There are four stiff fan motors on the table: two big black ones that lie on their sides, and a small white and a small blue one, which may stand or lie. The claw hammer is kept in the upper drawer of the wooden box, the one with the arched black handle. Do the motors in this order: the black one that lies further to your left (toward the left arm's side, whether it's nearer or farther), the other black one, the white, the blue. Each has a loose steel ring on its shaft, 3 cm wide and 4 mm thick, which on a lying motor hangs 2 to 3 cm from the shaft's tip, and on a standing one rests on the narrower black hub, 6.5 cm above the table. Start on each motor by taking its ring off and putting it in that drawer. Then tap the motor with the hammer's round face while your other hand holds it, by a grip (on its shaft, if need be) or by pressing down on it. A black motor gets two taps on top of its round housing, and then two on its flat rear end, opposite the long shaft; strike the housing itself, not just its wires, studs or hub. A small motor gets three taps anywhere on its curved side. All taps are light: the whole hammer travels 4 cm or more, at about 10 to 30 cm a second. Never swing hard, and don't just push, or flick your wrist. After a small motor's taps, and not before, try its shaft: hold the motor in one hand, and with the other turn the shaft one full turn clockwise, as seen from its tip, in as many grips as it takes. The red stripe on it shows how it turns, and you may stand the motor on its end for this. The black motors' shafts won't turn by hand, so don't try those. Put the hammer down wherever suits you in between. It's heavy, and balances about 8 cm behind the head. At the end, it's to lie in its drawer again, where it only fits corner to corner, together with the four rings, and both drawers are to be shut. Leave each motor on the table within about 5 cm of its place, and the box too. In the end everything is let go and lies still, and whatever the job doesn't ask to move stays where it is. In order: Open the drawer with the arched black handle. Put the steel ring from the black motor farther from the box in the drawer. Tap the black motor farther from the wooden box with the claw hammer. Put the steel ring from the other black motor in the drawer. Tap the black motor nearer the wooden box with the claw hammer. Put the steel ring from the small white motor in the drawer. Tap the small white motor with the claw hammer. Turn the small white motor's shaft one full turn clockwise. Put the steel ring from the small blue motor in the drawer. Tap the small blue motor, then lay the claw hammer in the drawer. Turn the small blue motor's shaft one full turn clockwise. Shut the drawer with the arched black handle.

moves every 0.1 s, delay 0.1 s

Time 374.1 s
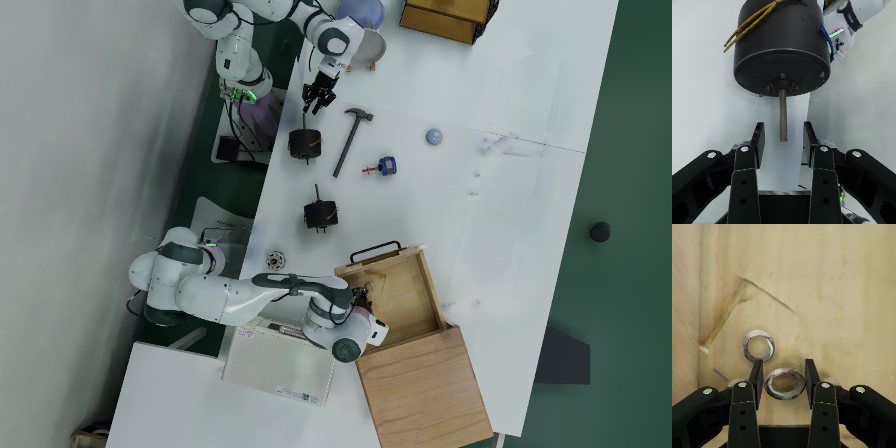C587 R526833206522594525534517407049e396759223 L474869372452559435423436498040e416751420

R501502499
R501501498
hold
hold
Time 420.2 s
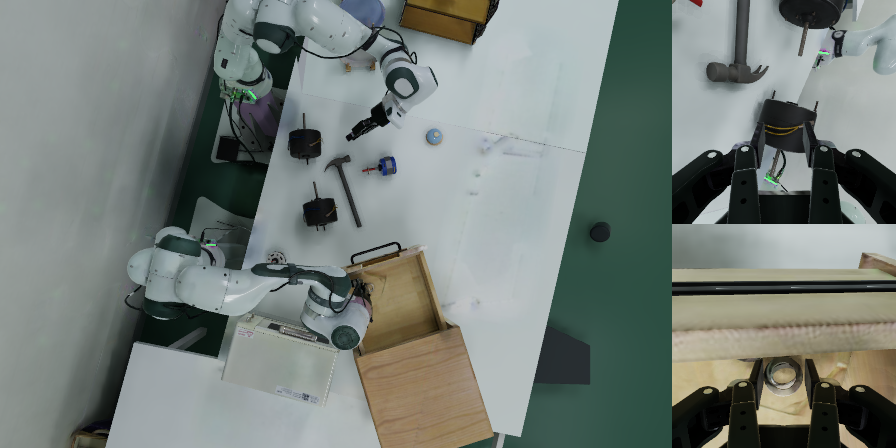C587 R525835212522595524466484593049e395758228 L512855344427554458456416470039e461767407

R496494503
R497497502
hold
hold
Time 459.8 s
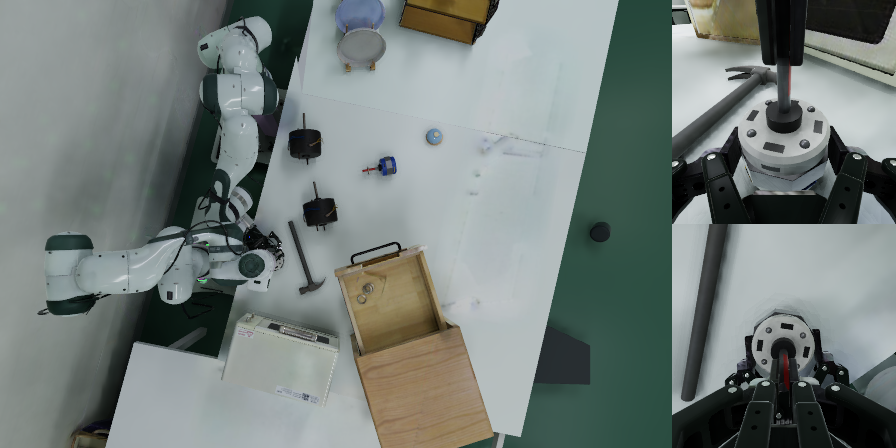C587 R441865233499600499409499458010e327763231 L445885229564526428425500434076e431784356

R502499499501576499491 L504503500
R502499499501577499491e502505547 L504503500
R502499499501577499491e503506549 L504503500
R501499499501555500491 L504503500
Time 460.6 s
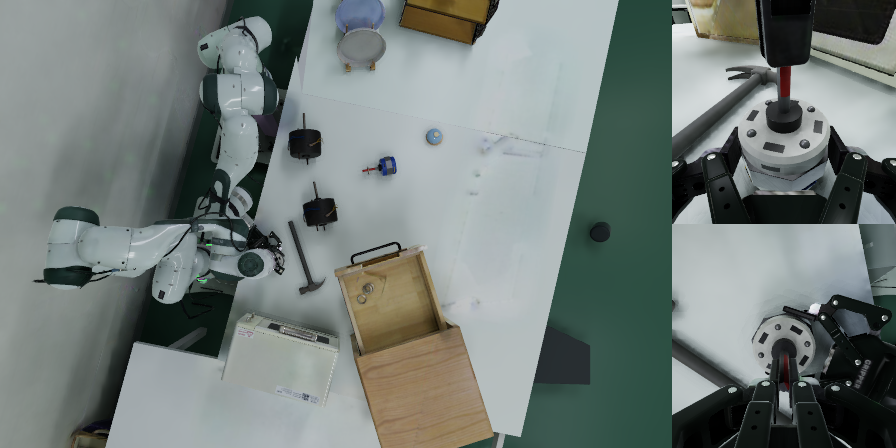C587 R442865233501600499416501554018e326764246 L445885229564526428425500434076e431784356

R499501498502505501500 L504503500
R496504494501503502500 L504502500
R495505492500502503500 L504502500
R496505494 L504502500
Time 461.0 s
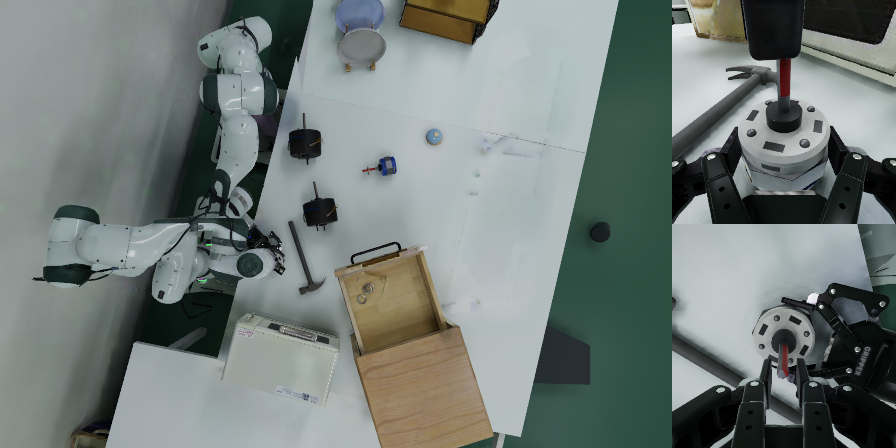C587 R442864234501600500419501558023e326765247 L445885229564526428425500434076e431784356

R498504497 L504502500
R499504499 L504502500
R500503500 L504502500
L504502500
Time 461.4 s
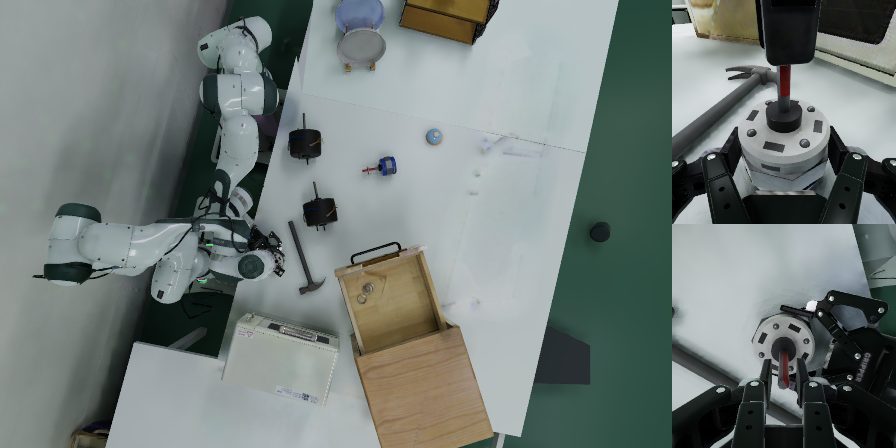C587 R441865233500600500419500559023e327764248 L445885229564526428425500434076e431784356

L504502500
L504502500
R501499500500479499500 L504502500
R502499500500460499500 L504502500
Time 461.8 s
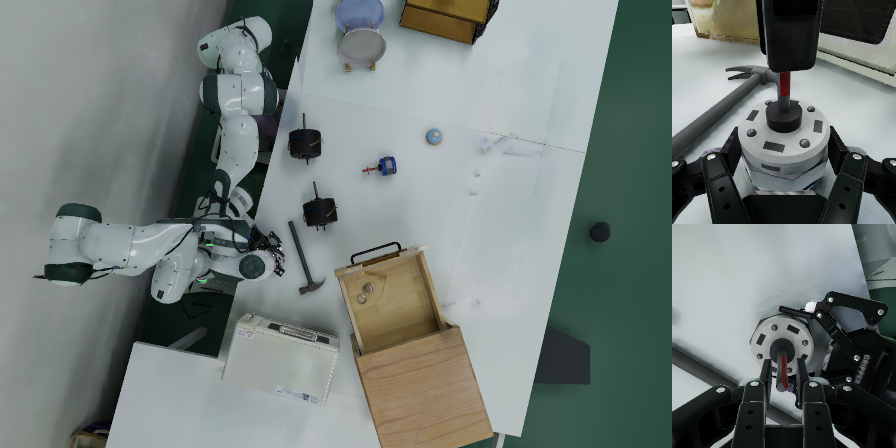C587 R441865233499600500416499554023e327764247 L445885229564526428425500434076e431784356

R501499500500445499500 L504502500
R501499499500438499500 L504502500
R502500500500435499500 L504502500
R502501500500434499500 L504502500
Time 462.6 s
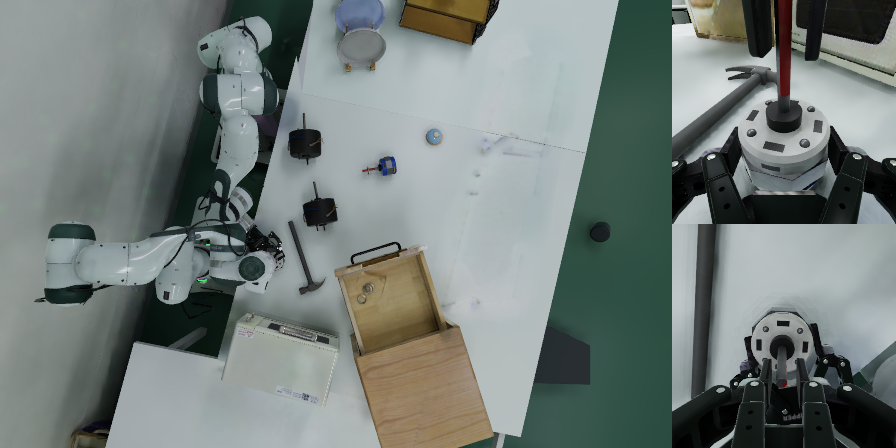C587 R441865233499600501420500440023e327763235 L445885229564526428425500434076e431784356

R503502499499487498478 L504502500
R503502499498493499478 L504502500
R503502499498496499478 L504502500
R502502499498497499492 L504502501
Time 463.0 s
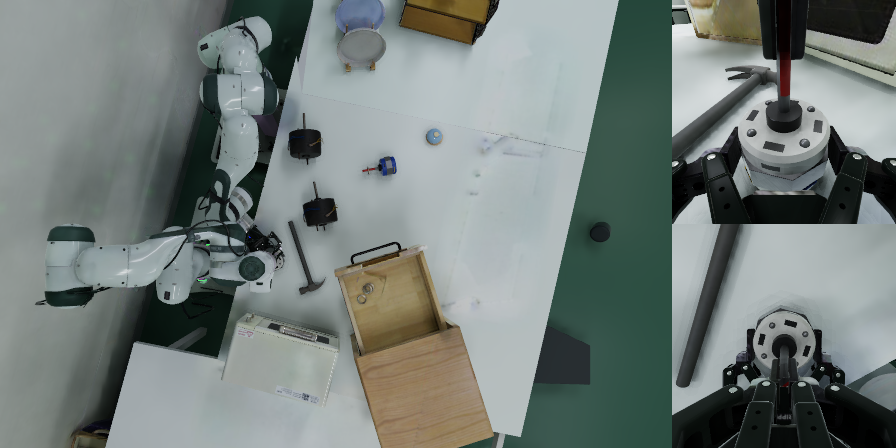C587 R441865233499600501427500432009e327763233 L445885229564526428425500434076e431784356

R503502499499498499492 L504502501
R503502499499499499492 L504502501
R503502499 L504502501
R502502499 L504502501
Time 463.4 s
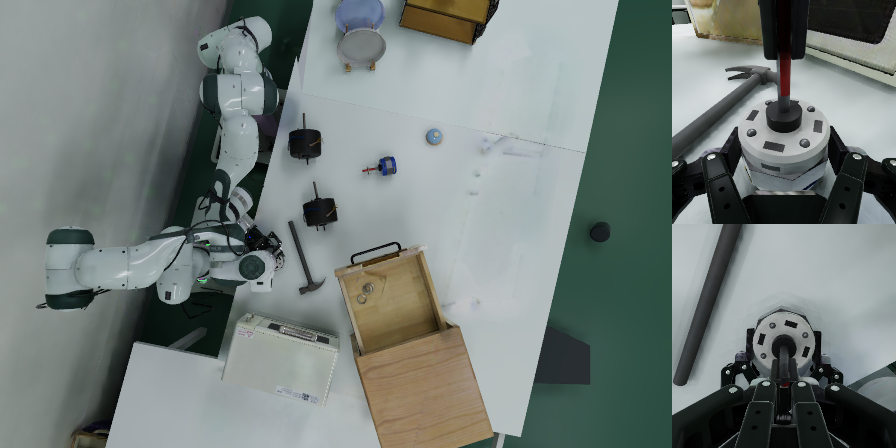C587 R441865233499600500428500430009e327763232 L445885229564526428425500434076e431784356

R502502499 L504502501
R502502499 L504502501
R502502499 L504502501
R502502499 L504502501
R502502499 L503502501
R502502499 L503502501
R502502499500521499492 L503502501
R502502499499541499492 L503502501
R502502499499557499492 L503502501
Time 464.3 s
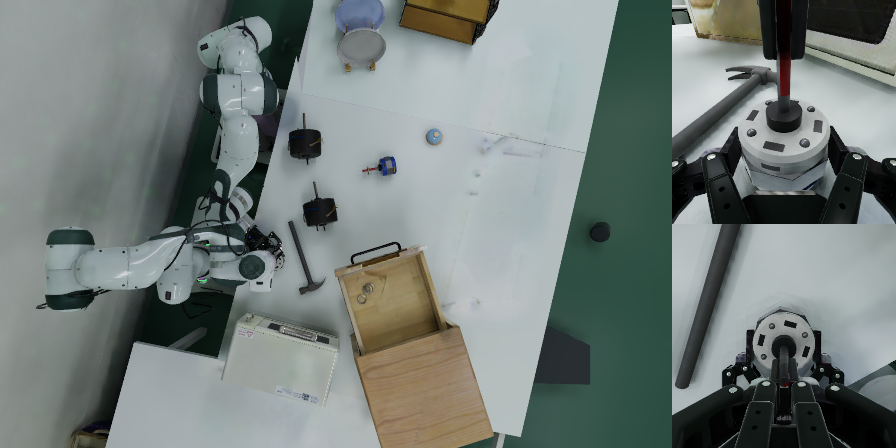C587 R441865233499600500420500440009e327763233 L445885229564526428425500434076e431784356

R501502499499565499492 L503502501
R501502499500568499492 L503502501
R501502499500570499492 L503502501
R500502499500570500492 L503502501
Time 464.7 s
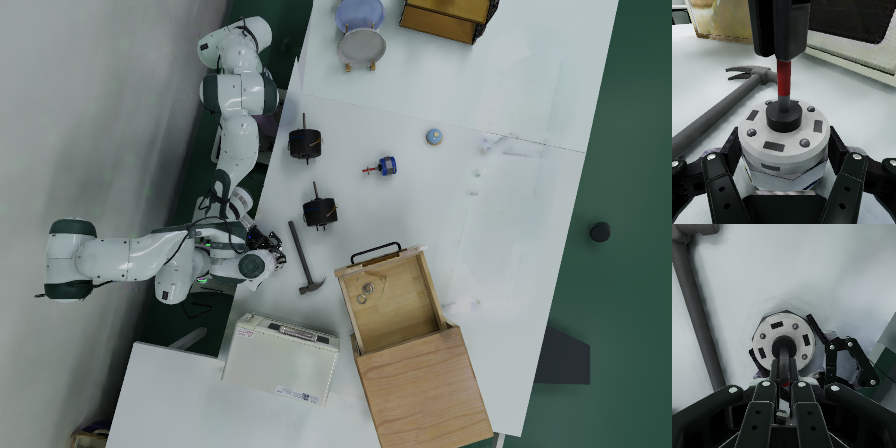C587 R442865233500600500400500500009e327763240 L445885229564526428425500434076e431784356

R500502499500571500492e503508545 L503502501
R499502499501551500492e503507536 L503502501
R498502499501531500492 L503502501
R498502499501517500521 L503502501
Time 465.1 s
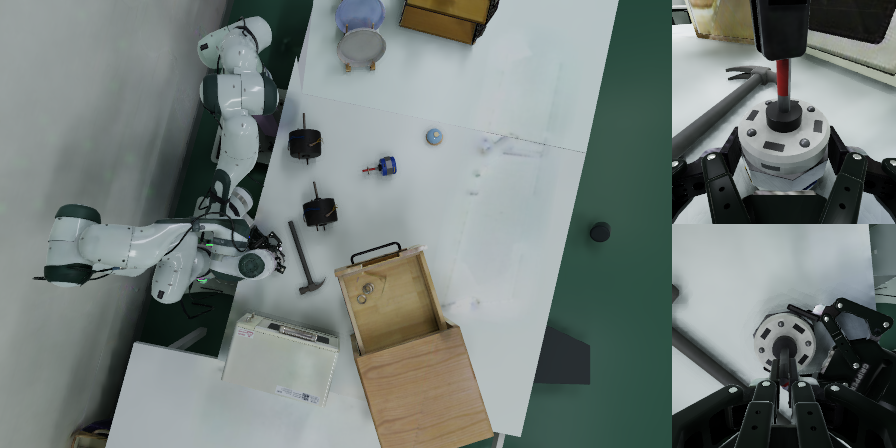C587 R442865233501600499413501550009e327764248 L445885229564526428425500434076e431784356

R498502499501511501521 L503502501
R498502499501508501521 L503502501
R498502500501506501511 L503502501
R498501502501504500500 L503502501
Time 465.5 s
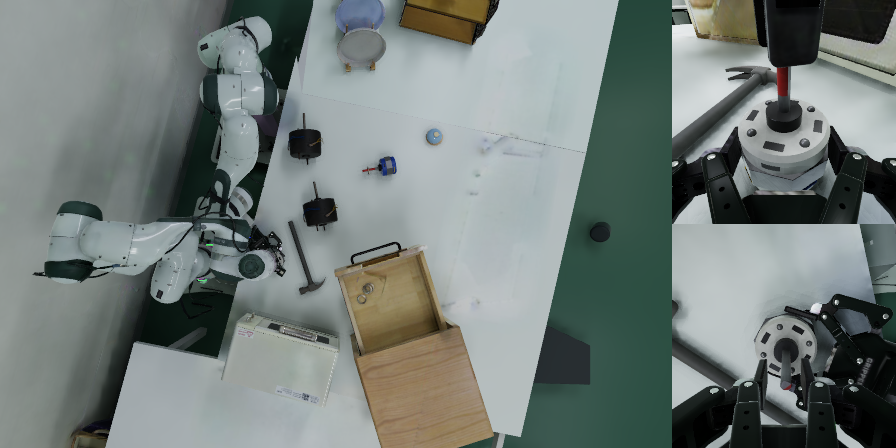C587 R442865232500600499417501556030e328765250 L445885229564526428425500434076e431784356

R498500503 L503502501
R498499503 L503502501
R498498502 L503502501
R498498501 L503502501
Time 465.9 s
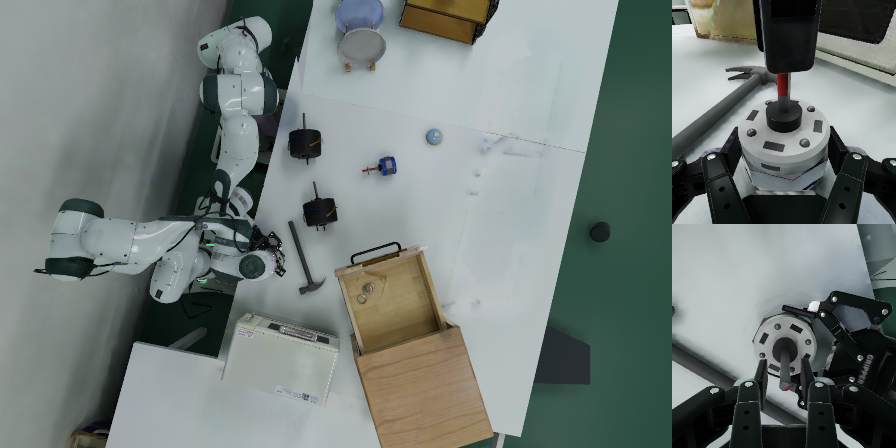C587 R442866233500600500418500558030e328765251 L445885229564526428425500434076e431784356

R498498500 L503502501
R498499500 L503502501
R498499500 L503502501
R498500501 L503502501
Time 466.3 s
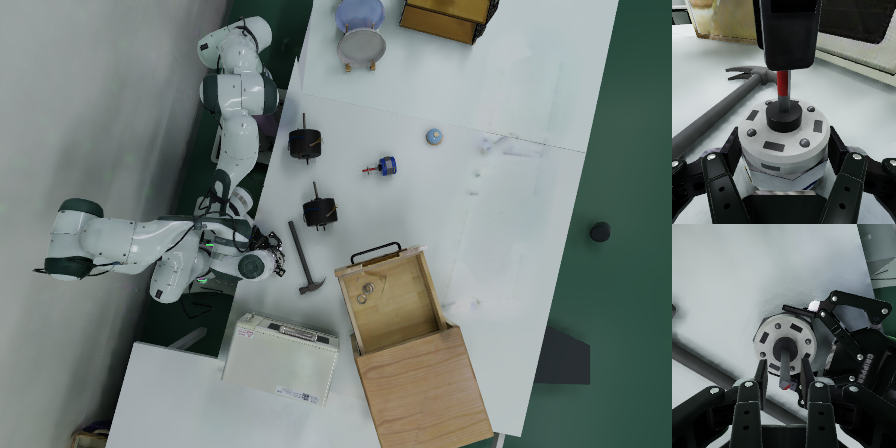C587 R442865233501600499419501558030e327765251 L445885229564526428425500434076e431784356

L503502501
L503502501
L503502501
L503502501
L503502501
L503502501
L503502501
L503502501
R501489501 L503502501
R501478501 L503502501
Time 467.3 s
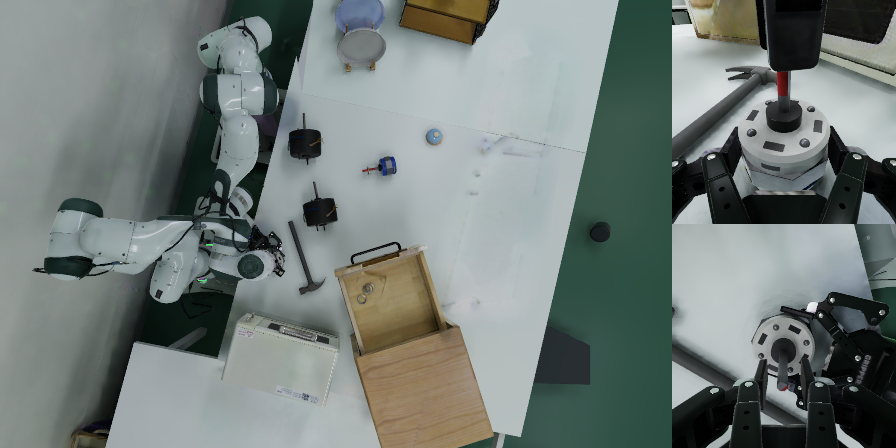C587 R441865233500600499419500558030e327766252 L445885229564526428425500434076e431784356

R510465505500494501500 L503502501
R520455509500489502500 L503502501
R540462517500477504500 L500497504500500501514
R556473524499468506500 L497491507500500501511
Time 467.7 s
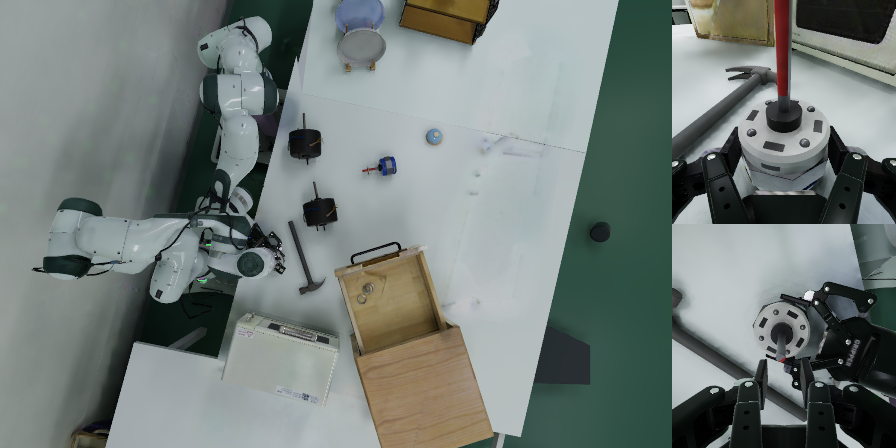C587 R445855237501600500414501551030e329764251 L445885229564526428425500434076e431784356

R568487533500460507500 L492481513500500501511
R575498539501455508500 L488471518500500501508
R578503545503452505500 L483456524
R580506547505451502500 L481444530
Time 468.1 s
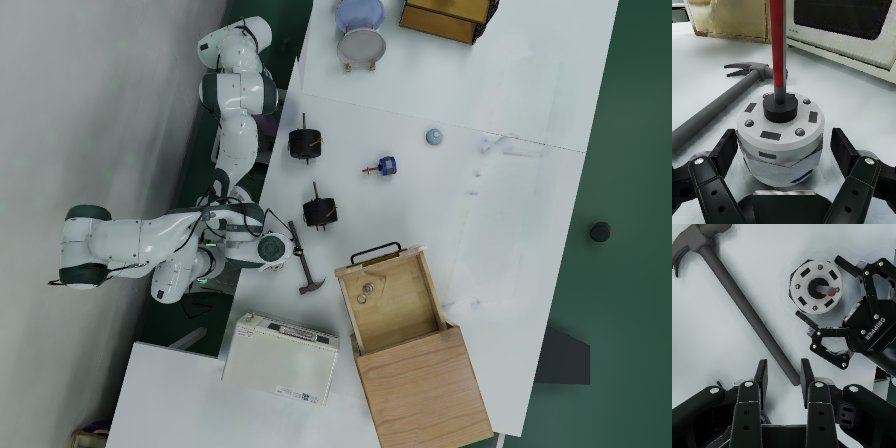C587 R461850249497600500401497511030e345757245 L442884231563527427425500434087e429782358

R577506551506450498500 L484445530
R573505554506450495500 L489451529
R569504558506451491505 L497465524
R565503561506452487505 L502476518
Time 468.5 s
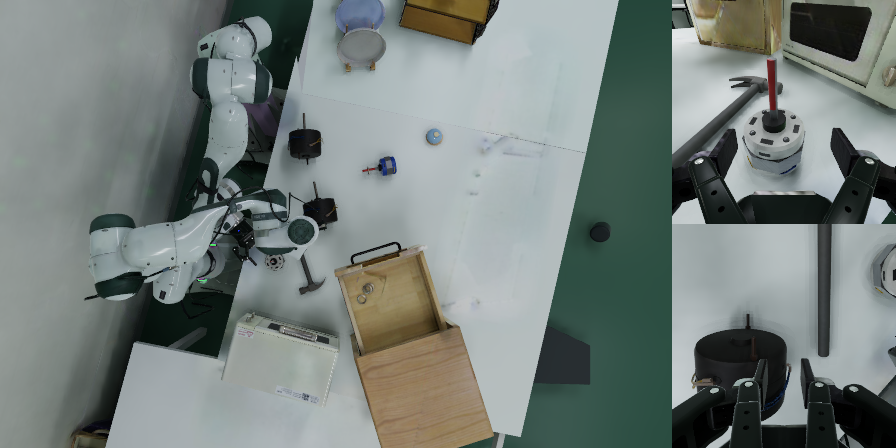C587 R479852266500600507407502462030e365753240 L436873236563526427425499434087e426775363

R562504564505452484516 L504484514
R559505566504453482511 L504487511
R557509568501454479517 L504487510
R556512569499455477507 L503486509
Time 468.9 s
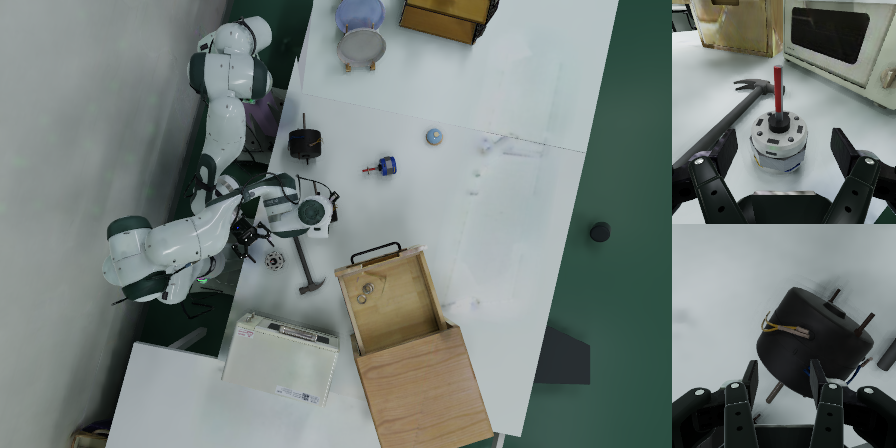C587 R494852287512598515437519425046e378754240 L437872237563526427425499434087e426773366

R556518567494457475506 L502486507
R556523565490458474500 L501488505
R558532559486460475500 L500493504
R560540555483462475500 L500498502
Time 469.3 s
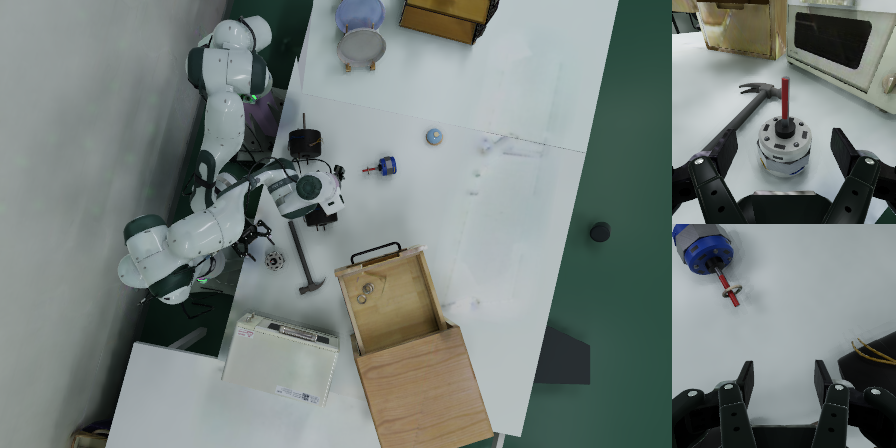C587 R506858306530594515479522405052e391758241 L437868239564526428425500434087e425771368

R559545544483467478500 L500502500
R557548536484473481500 L500504499
R547540525487481486500 L500503498
R538530519491487489500 L500503497
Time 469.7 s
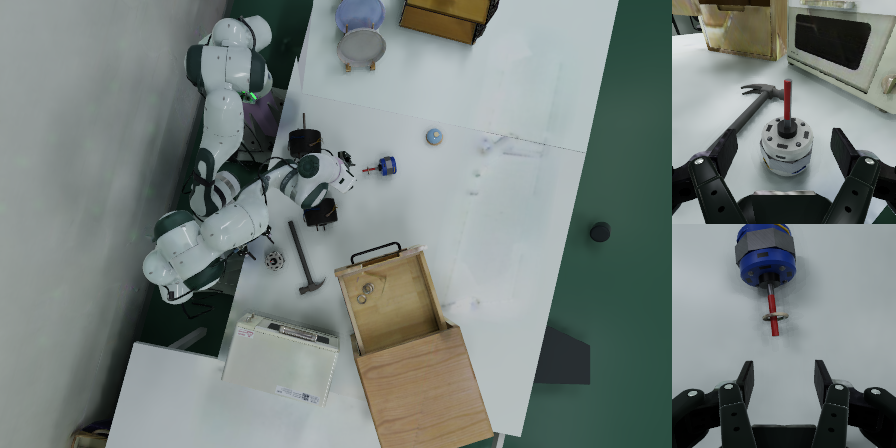C587 R519871316544589510512505401052e406764245 L437868240564526428425500434087e425770369

R527515513495492492500 L500502497
R519505508498496494500 L500502497
R514499505499498496500 L500502497
R511497503500499496500 L500502497
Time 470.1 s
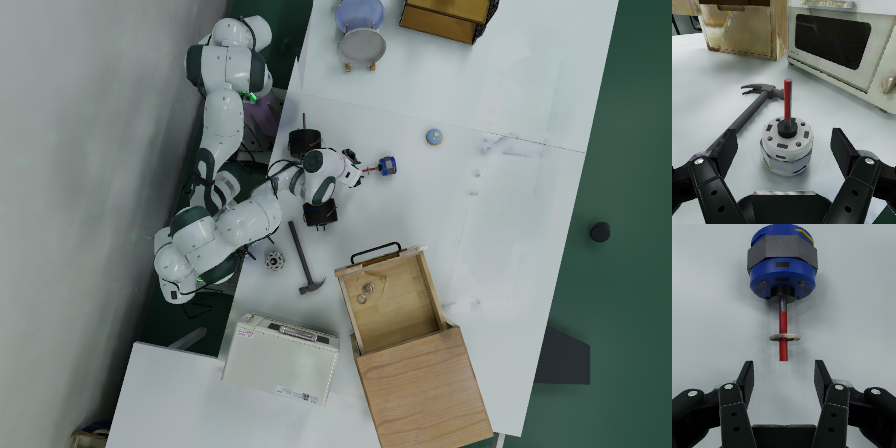C587 R523875319546588509518501402052e412769248 L437868240564526428425500434087e425770369

R510498503500499497500 L500502497
R509500502499499497500 L500501497
R507501503 L500500497
R505502503 L500500498
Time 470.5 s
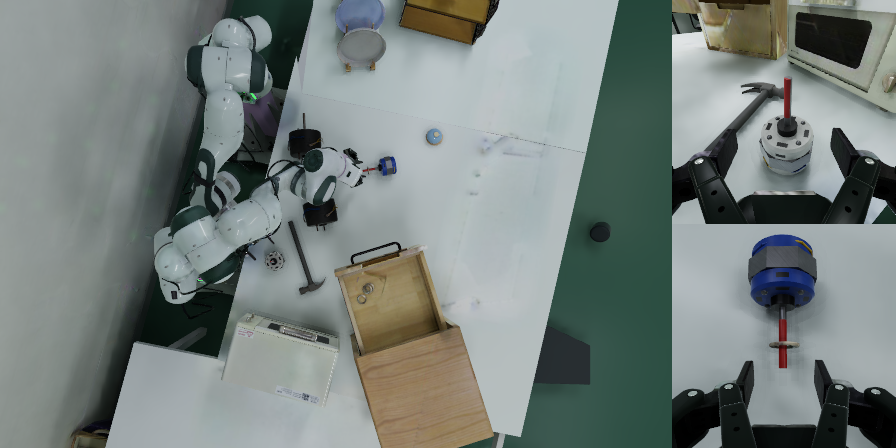C587 R525874319548587509519500402052e412769248 L437869240564527428425500434087e425770368

R503502502
R502501501
hold
hold
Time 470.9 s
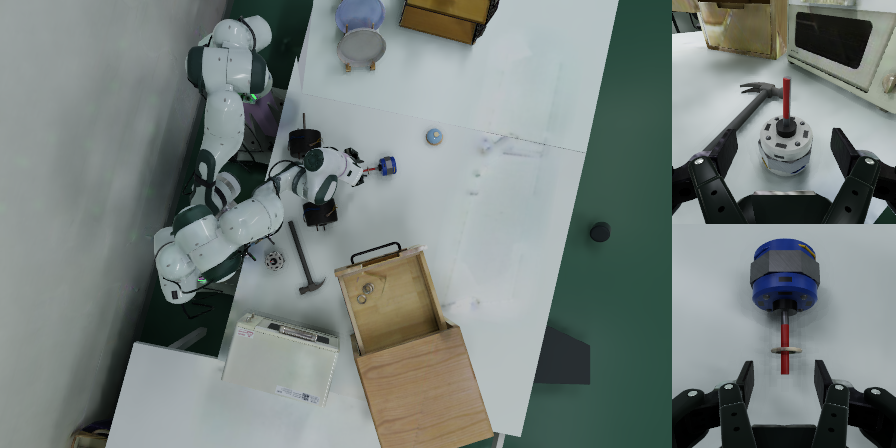C587 R526875320549587509519500402052e413770248 L437869239564527428425500434087e425770368

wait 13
R501505500
R504510501
R510520502
R516530503
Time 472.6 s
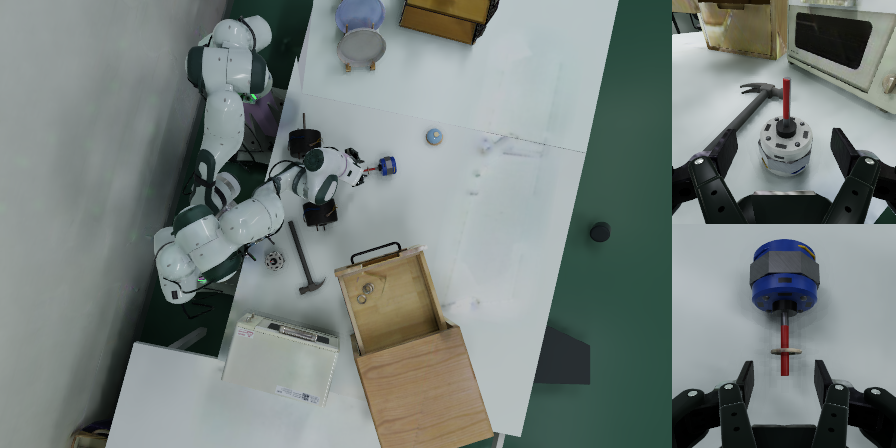C587 R526876320549587509519499402052e414771249 L437869239564527428425500434087e425770368

R520532505
R521531506
R519523507
R516516506
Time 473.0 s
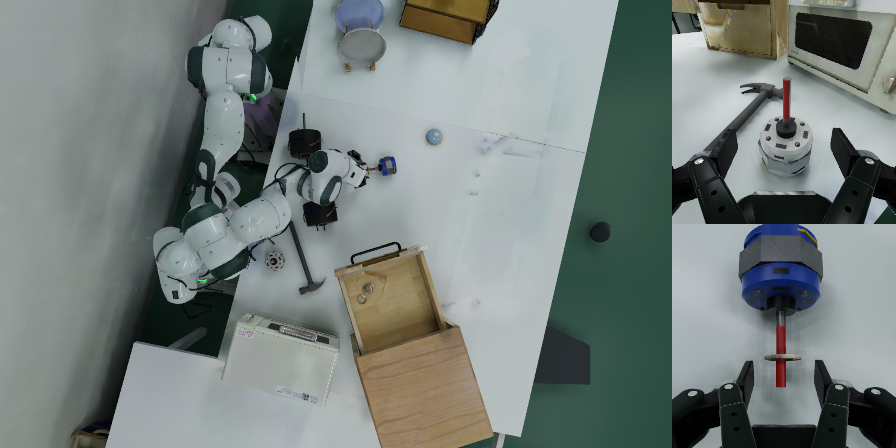C587 R529885320548587509519499402052e418775250 L437869239564527428425500434087e425770368

R512509505
R509504504
R507502503
R506502503
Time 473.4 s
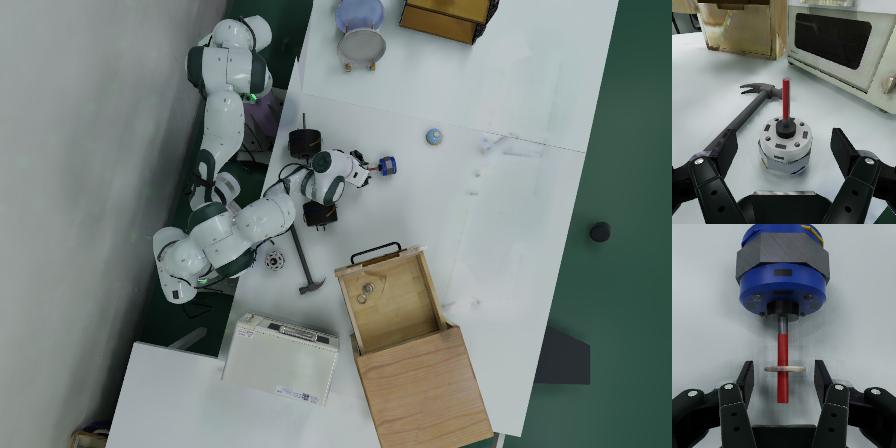C587 R531886320548587509519499402052e421777251 L437869239564526428425500434087e425770368

R506502502
R505503502
R503502502501500500460
R502502501501500500460
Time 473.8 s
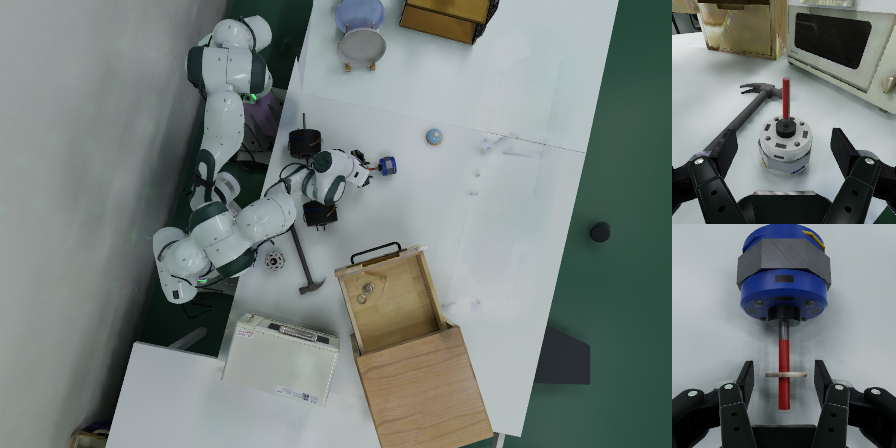C587 R532887321549587509519500402052e421778251 L437869239564526428425500434087e425770368

R501500501500500500460
R500500500500500500466
R499500500500500500469
R499500499500500500469
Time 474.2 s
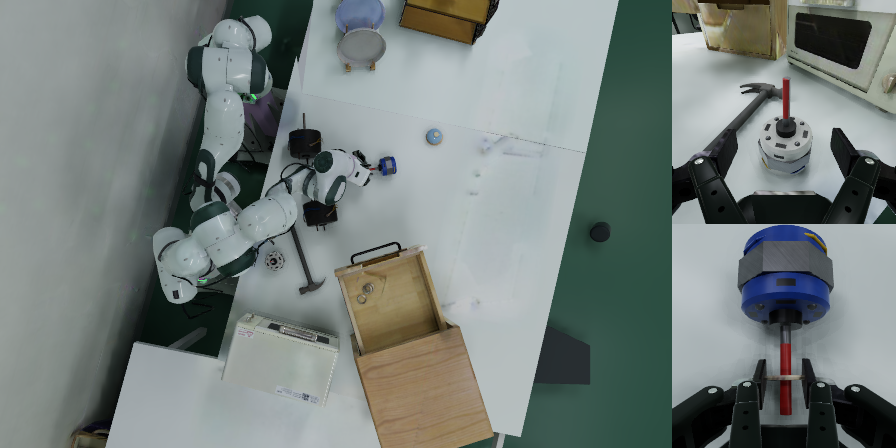C587 R533887321549587510519500402032e421778252 L437869239564526428425500434087e425770368

R499499499500500500469
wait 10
R497497499
R495495498
R486494496
R477493495
R467491492
R462488491
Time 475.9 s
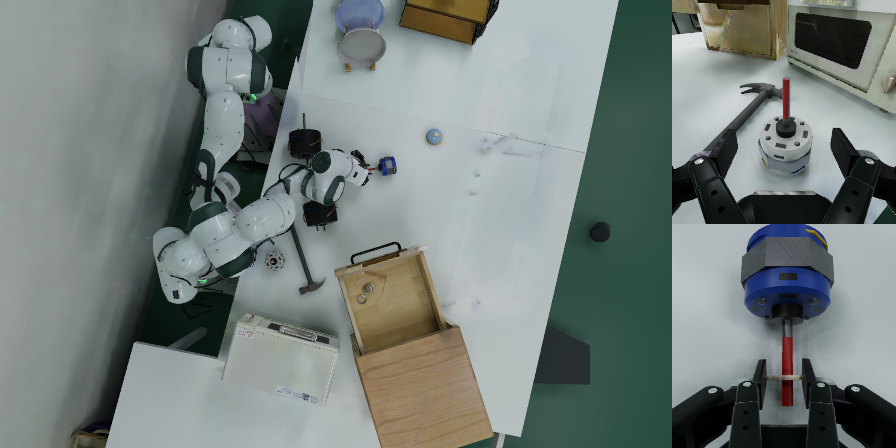C587 R529886321549586510519501402032e419776251 L437869239564526428425500434087e425770368

R468474488500503500490
R475462485500506499490
R495449476503516498490
R510442467505526497490
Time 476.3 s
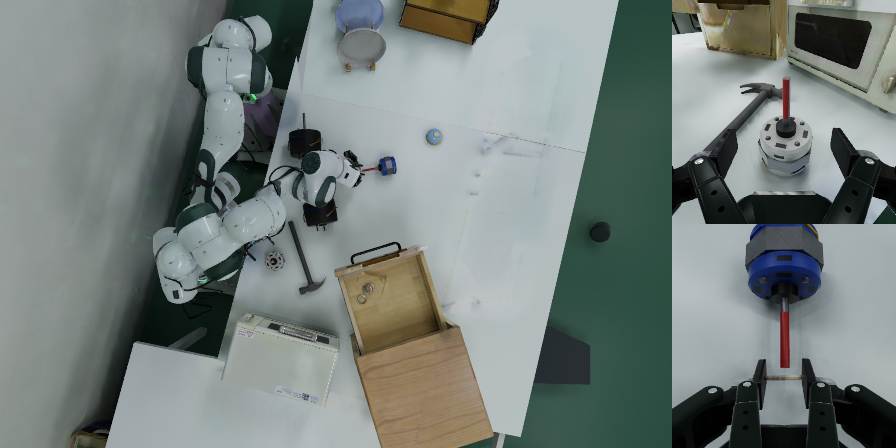C587 R524877319552585509515502401032e412770249 L437869239564526428425500434087e425770368

R523441456508536496490
R530442451510541495490
R532444449513544495490
R531446449514544494490
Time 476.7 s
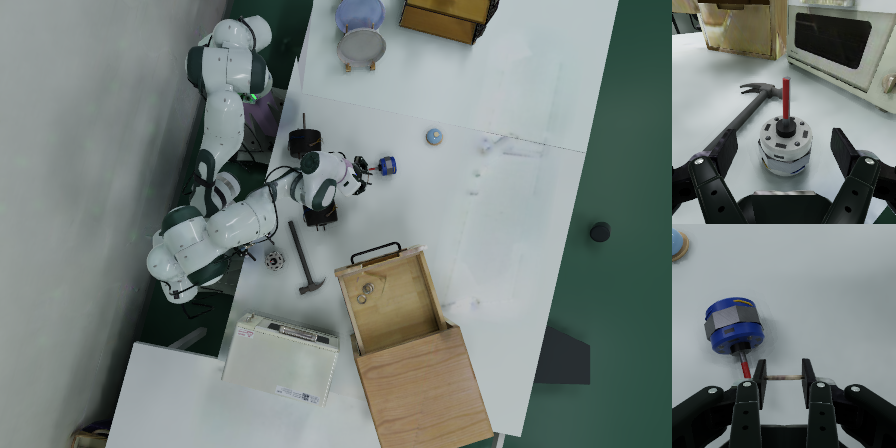C587 R534859304559581497477513403032e406765247 L437869239564526428425500434087e425770368

R527447447516544494490
R522447446517544494490
R516446445519544494490
R511445444520543494490
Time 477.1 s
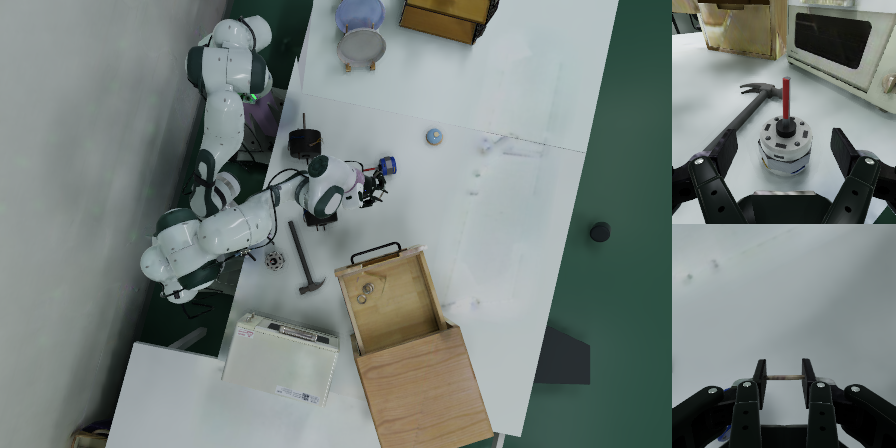C587 R543841286562577483440532426032e402762244 L437869239564526428425500434087e425770368

R505445444522542494490
R501446443522541494490
R496447442524540495490
R492448441525539496490
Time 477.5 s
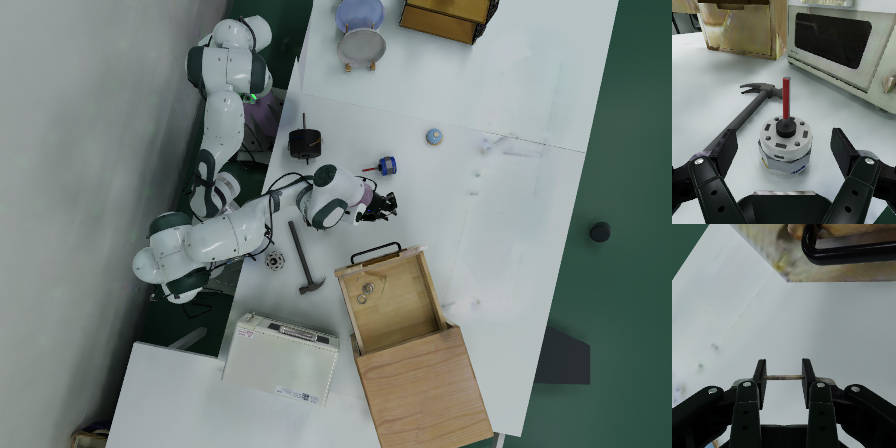C587 R545823268560576474421551466032e397759241 L437869239564526428425500434087e425770368

R488449441526539497490
R484451441526538497490
R480455441527537498490
R477458441529537499490
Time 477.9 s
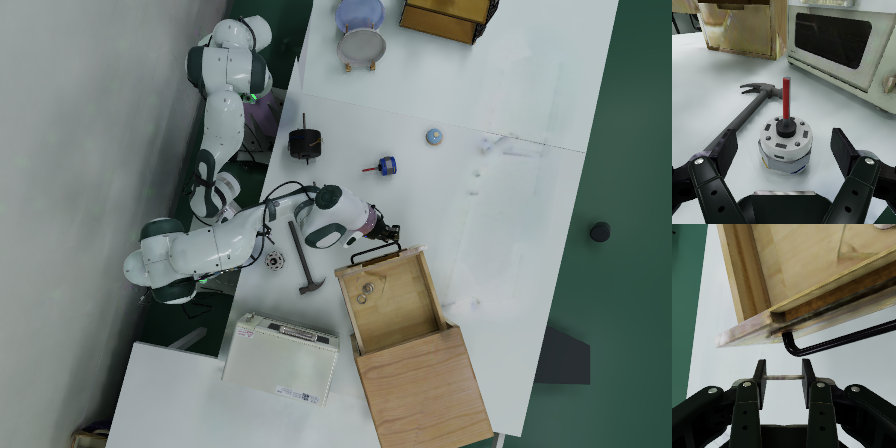C587 R543806247554579472420559512032e391757237 L437869239564526428425500434087e425770368

R474465439530537501490
R473470438531537503490
R472483438532537505490
R473494439532536507490
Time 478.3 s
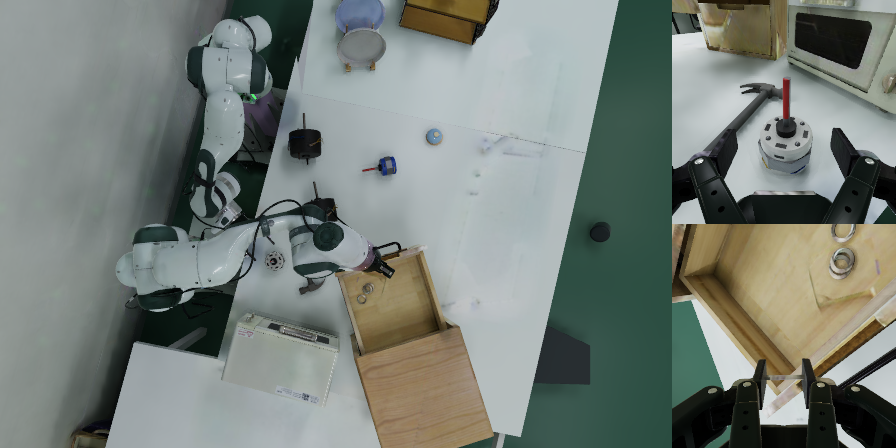C587 R535795224545586477435549558032e387755232 L437869239564526428425500434087e425770368

R477512442530534508490
R482526445528531509490
R489542455524525509490
R496552464520520509490
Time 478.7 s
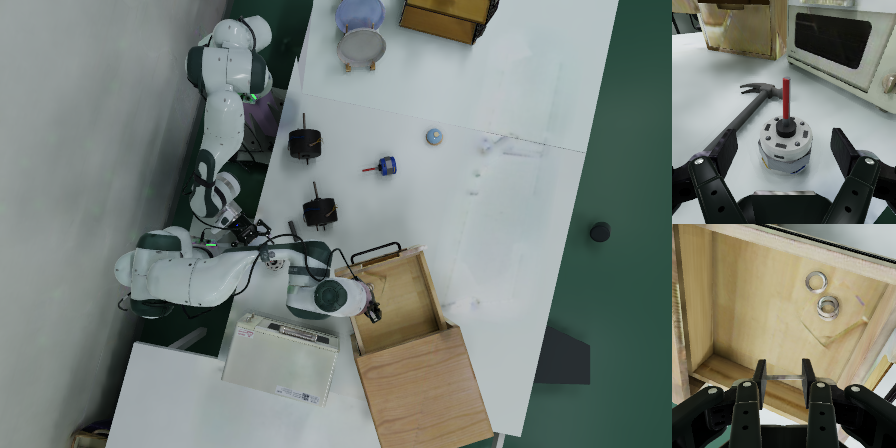C587 R527800203533594488458526587032e387755229 L437869239564526428425500434087e425770368

R502558480515513507490
R505561493511508505490
R507560504508504503490
R508559508506502501490
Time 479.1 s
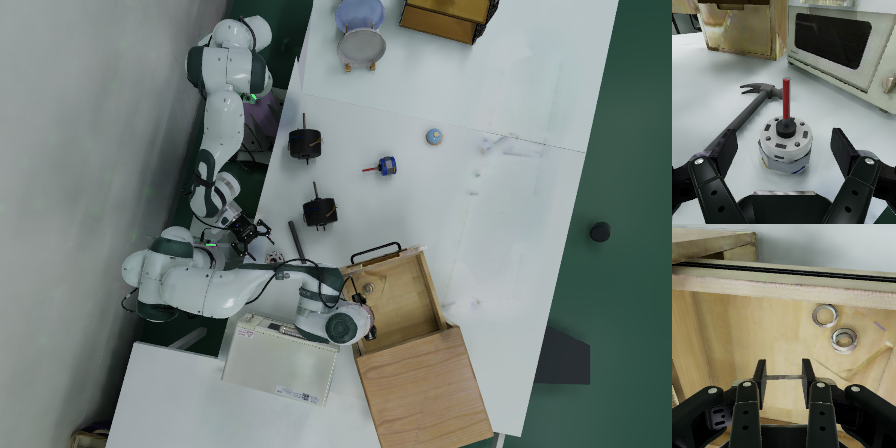C587 R527816195526596493468515594032e392757227 L437869239564526428425500434087e425770368

R506552509505501500490
R505547509504500500490
R503534509504500500490
R502523510504499499490
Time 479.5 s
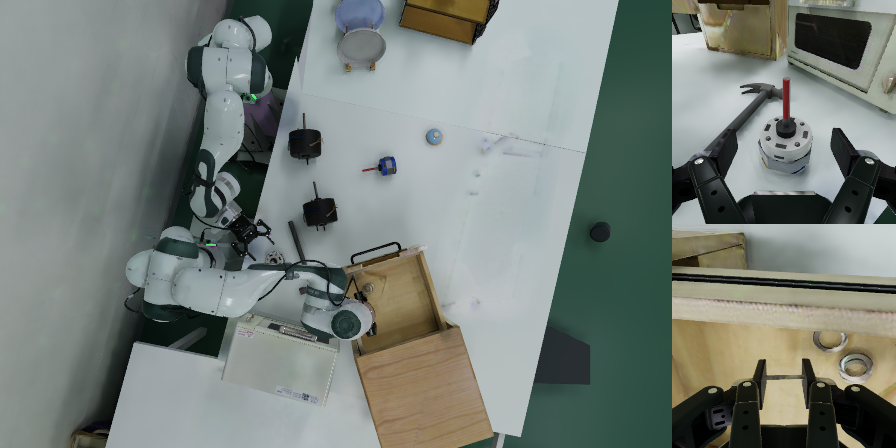C587 R528831195525597493469515594032e394758226 L437869239564526428425500434087e425770368

R502513510504499499490
R502507510504499499490
R502504510504499500490
R502503510504499500490
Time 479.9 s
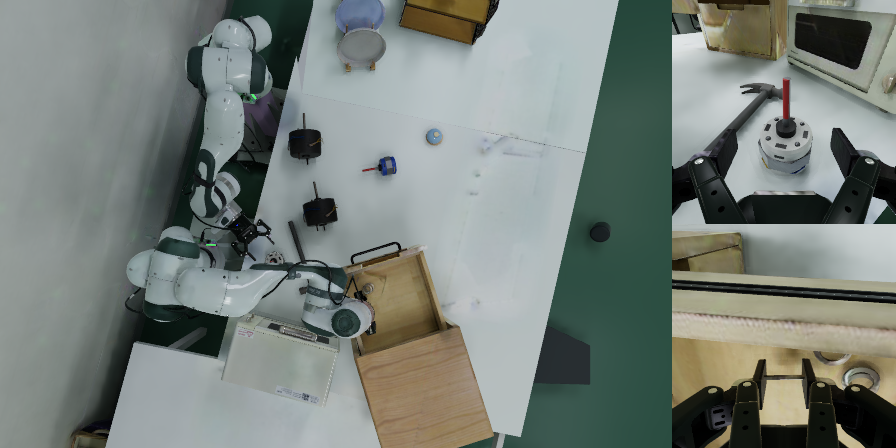C587 R528833195525597493469515594032e395758226 L437869239564526428425500434087e425770368

R501503510504499500517
R501503508504499500517
R500503504502499500517
R500502501501499500511
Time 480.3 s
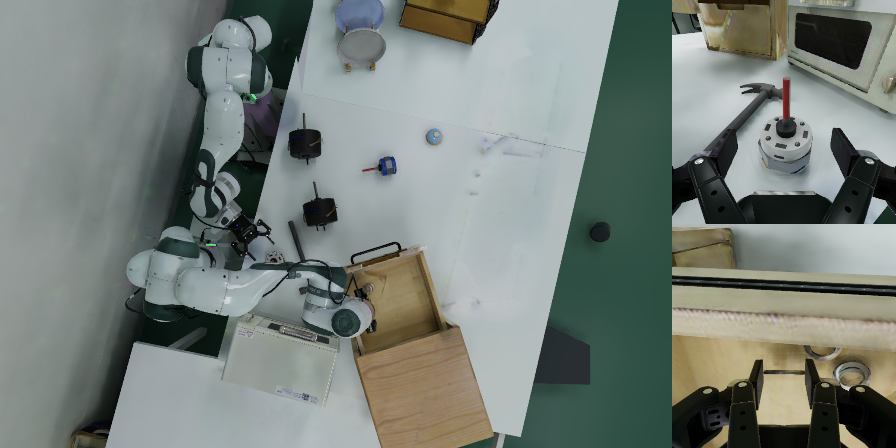C587 R528834197526597496470512595049e395758226 L437869239564526428425500434087e425770368

hold
hold
hold
hold
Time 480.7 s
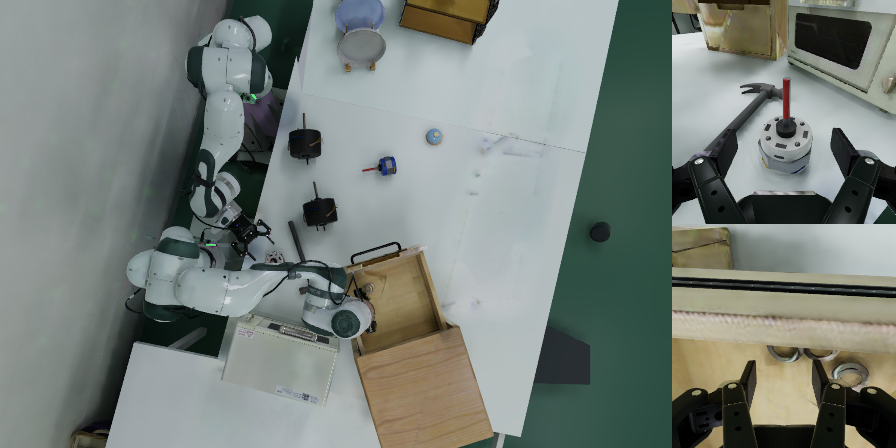C587 R528834197526597497469511594048e395758226 L437869239564526428425500434087e425770368

hold
R500489500 L491497505500502499500
R500477500 L482494510500504498500
R498455501 L464486520500508495500
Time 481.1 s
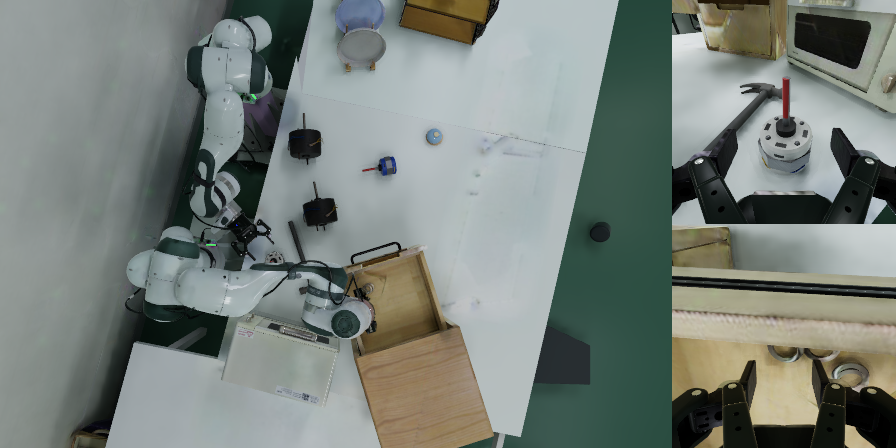C587 R529833197526596497469512594048e394758226 L436869240563526427424500435087e424769369

R494436502 L449480529500511494500
R482431505498497503500 L439474537500513492500
R471434508496495505500 L437471541500514490500
R455454513491489507500 L444471540499513490500
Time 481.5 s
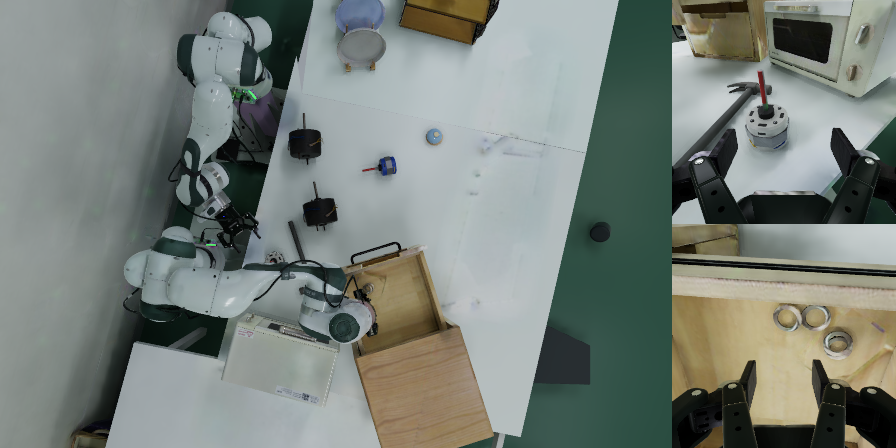C587 R526816199526597498466511593048e391757227 L419864248555524420417505444087e419764375

R442472516487485509500 L451474536499511490500
R431492520484481511500 L466480527499508492500
R423507524482478513500 L477485519499506494500
R420520526481474513500 L489491511500503496500
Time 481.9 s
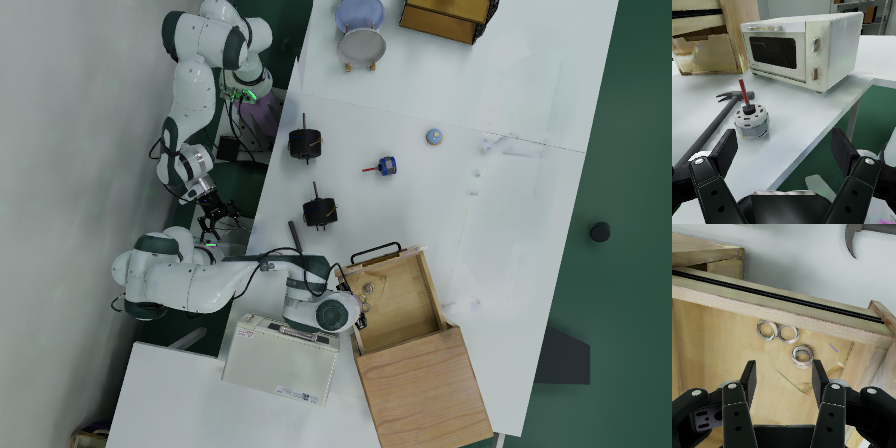C587 R511810206518598490448518584048e380754229 L405858257548519414412511453087e413759384

R420528526480472513500 L496495505500501497500
R424537525479469513500 L498497501
R427544523479468513500 L497498499
R435551521479467512500 L497498498
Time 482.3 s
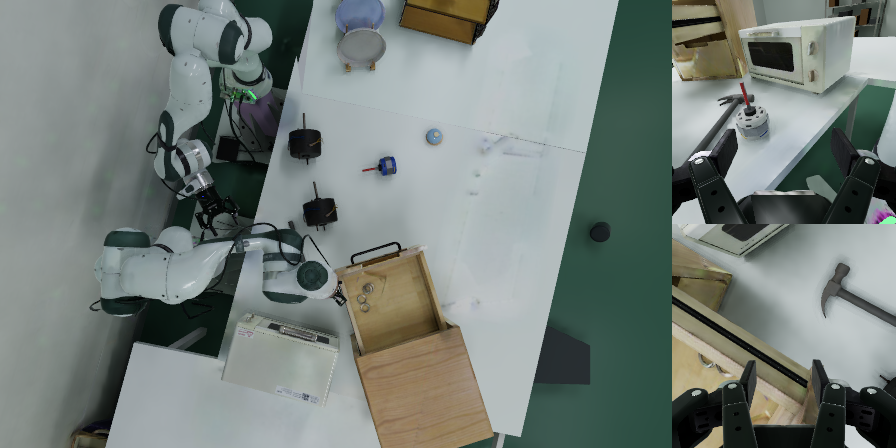C587 R491820216509597476423522560048e365753231 L405857258547519414412512454087e411758386

R443555520480466511500 L497498498
R451560518481465510500 L497498498
R458562517482465510500 L498499498
R466565516483465509500
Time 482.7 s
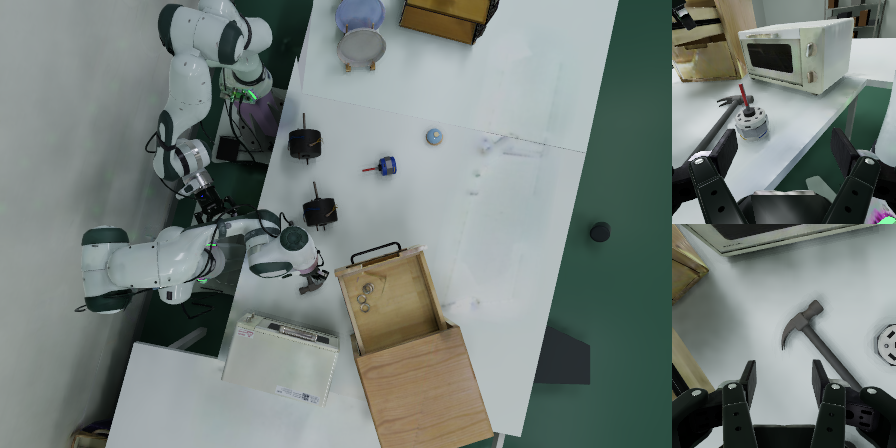C587 R477838224507592462405518526048e356753232 L404857258547518414412512454087e411758386

R472567515484466509500 L501501498
R480569514485467509500 L502502498
R486570513486469509500 L502502498
R493565511488473508500 L501502498
